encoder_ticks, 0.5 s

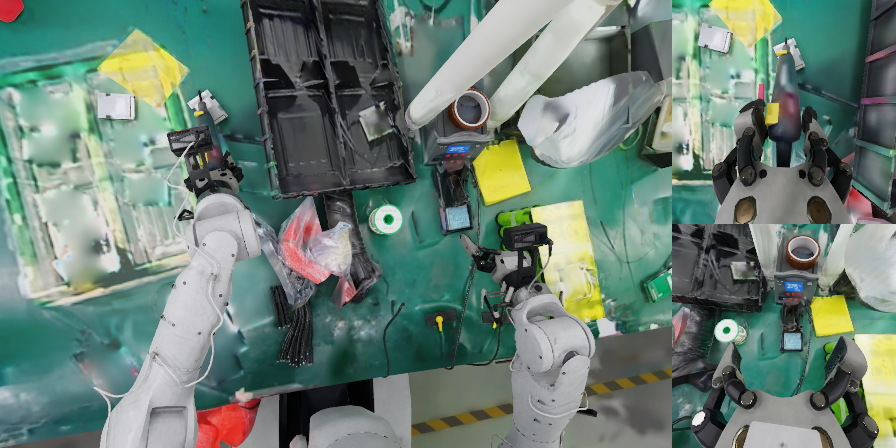R joints -89 -73 91 -126 -74 0 64, 454 -250 201, 79 11 -60, 16 -99 2, 120. L joints 53 -65 -60 -80 57 36 -55, 589 303 124, 64 18 -75, 26 -96 0, 48. Camera 444 192 965, 2 -16 -99, 0 -99 16
1031,1215,3087,612,1208,2048,2778,120,2646,1313,1362,1138,2697,2459,1428,48

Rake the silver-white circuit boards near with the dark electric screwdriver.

1031,1215,3087,612,1208,2048,2778,120,2582,1373,1347,1155,2637,2314,1347,5
